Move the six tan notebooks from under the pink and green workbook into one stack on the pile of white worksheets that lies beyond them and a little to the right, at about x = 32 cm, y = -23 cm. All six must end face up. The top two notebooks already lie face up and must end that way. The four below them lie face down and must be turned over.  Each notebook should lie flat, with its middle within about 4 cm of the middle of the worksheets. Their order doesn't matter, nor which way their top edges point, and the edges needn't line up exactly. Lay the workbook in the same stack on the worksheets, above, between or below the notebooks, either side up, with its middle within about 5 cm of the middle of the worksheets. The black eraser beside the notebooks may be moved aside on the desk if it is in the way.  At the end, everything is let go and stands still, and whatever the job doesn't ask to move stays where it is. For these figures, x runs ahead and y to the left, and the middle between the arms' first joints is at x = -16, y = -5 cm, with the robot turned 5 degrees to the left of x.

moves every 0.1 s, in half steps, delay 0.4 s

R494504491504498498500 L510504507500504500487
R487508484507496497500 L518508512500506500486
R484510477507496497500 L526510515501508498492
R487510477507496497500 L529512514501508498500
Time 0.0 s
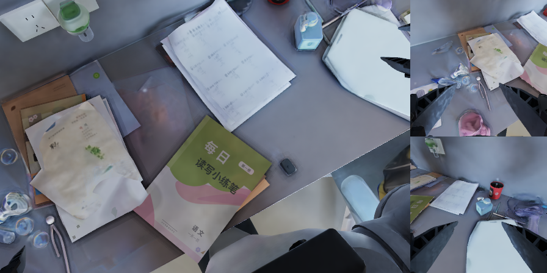C577 R598664344432559544554500584082e634586249 L405665234497584555600497509083e438561148

R485510476505494496500 L527512513500508500500
R485510476506494494500 L528512516500510500500
R484510477508496496500 L528512516501508498500
R487510477507496497500 L526510515501508498500
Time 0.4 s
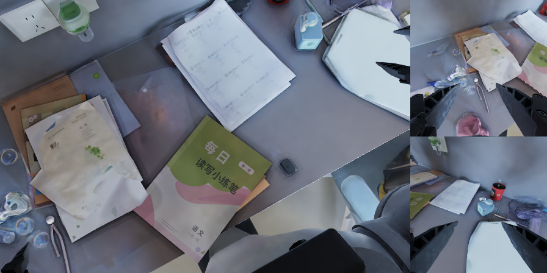C577 R594665340432558545551493586082e634585247 L409667237500583555600497504070e436562149

R491506484 L517508507
R492508487504498498500 L518508509500506500486
R488510482507496497500 L523510513500508500486
R485510476507496497500 L529510514501508498493
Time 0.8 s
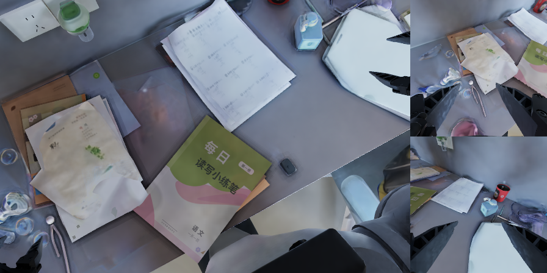C577 R592667336432557546547487587082e634585244 L414668240503583556600497499070e435563150

R485510476507496497500 L527510513501508498500
R485510476505496496500 L527512513500508500500
R484510477505496496500 L526512515500508500500
R484508477507494497500 L529512514501508498500
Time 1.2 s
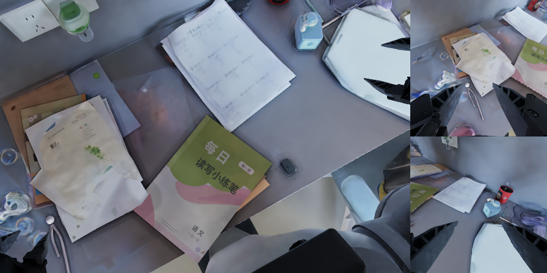C577 R589668334432557547545482587082e634585242 L417670242505583556600497494057e433564151

R484510477507494497500 L527512513501508498500
R486510478508496496494 L529512514501508498486
R484510477508496496494 L529512514500508500486
R484508477507496497500 L528512512500510500492
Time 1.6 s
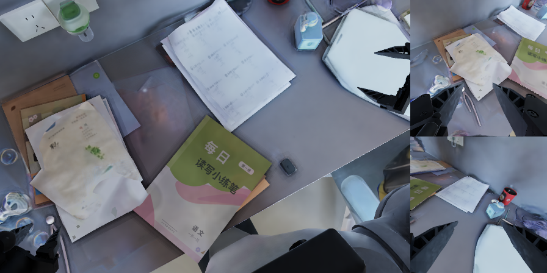C577 R585670329432556547540476588082e633585239 L423672245509582556599497488057e430567153

R483508479507496497500 L527510513501510498500
R484508480507496497500 L527510513501508498500
R483508479508496498500 L527512513500508500500
R484508480508496498500 L529512514498508499500
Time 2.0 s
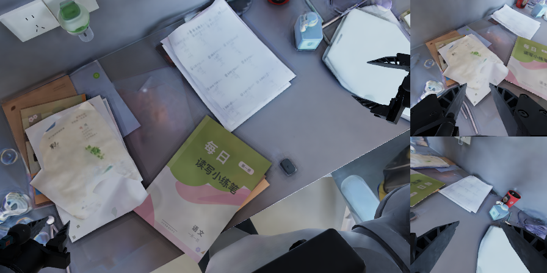C577 R582672324432556548537470588077e633585236 L428674248512582556598498482043e427569154

R483508479507494497500 L529512514499508497500
R489504488 L518506509
R489504488506498499500 L516506508500506500486
R487506484507496497500 L521510512502506501486
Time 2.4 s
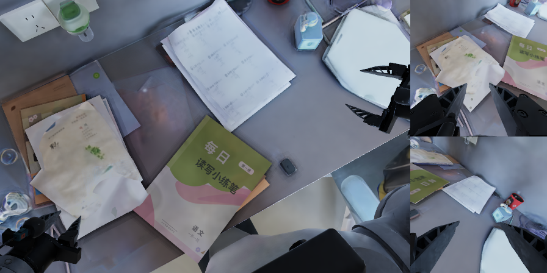C577 R580674320432555548533464587077e632585234 L432676251515582555597497477043e425571156

R482506481507496497500 L526510515500508500493
R483506482508496498500 L529510514501508498500
R483508479508496498500 L528510516501508498500
R484508480507496497500 L527510513500510500500
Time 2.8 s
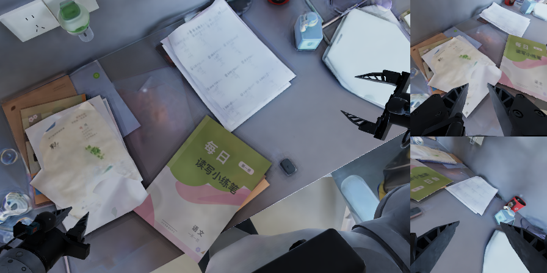C577 R577675317431554548529459587077e632586232 L436678253518582555596498473030e422575158

R482506481507496497500 L527510513500510500500
R483506482508496498500 L526510515501508498500
R482508481508496498495 L526510515501508498486
R483508482507496497500 L523512513500508500486
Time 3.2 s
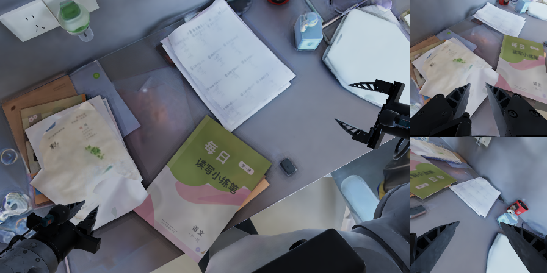C577 R574677313431553549525455585077e631587229 L441680256521581554594498467030e419578161

R483506482507496497500 L524512514500508500492
R483508482508496496500 L523512516500508500500
R482508481508496498500 L523510516502508501500
R482506481508496498500 L523510516502508501500
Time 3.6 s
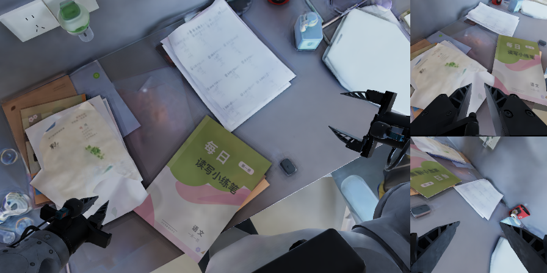C577 R570679309430552549521449584073e630588226 L446682259525581553592497462017e417582164

R483506482507496497500 L526512512500508500500
R483506482507496497500 L524512514500508500500
R491504489 L514508507
R491504489506498499500 L513506509501504498490
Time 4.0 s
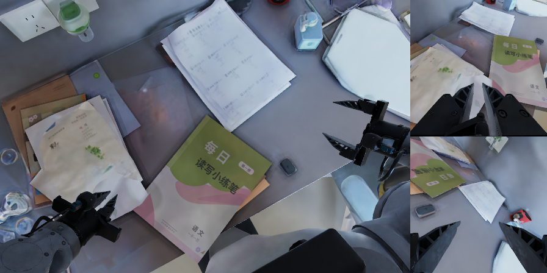C577 R567680304430551549516443581072e629590223 L451684262528581552590498456016e414587167

R486506486507496497500 L518510512500506500490
R482508481507496497500 L524512514500508500500
R483508482508496498500 L524510514501508498500
R483508482508498498500 L523512513500508500500
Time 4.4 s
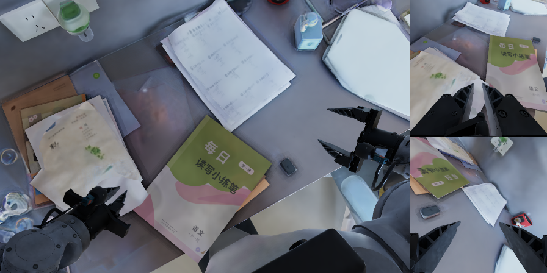C577 R565682302430551550512440579072e628591220 L454685264529580552588498453010e413590170

R483508482507496497500 L524512514500508500500
R483506482507496497500 L526512515501508498500
R483506482509496497500 L524512514500508500500
R482508481508496498500 L526512512500508500496
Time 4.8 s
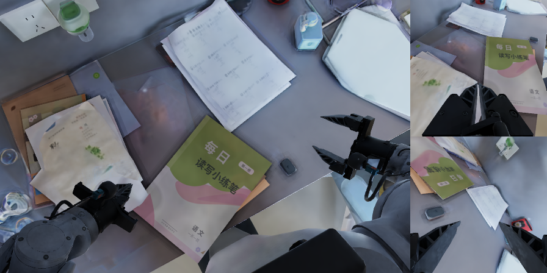C577 R561684297429550550508435576072e626593217 L460687267533580550585498447002e411595174

R483508482507496497500 L524510514500508500500
R483508482507496497500 L523512513500508500500
R483506482508498498500 L524510514501508498500
R483506482508498498500 L524510514500508500500
